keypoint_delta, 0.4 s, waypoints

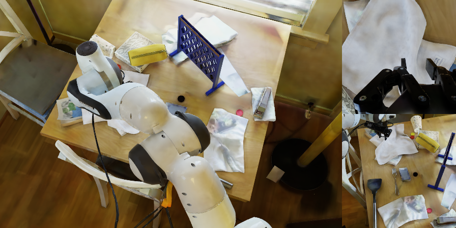R -264 1257 695, 0 100 0, -85 0 -53, 37. Camera 1367, 0 89 45, 100 0 0

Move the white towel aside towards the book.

R503561498526500517473500483
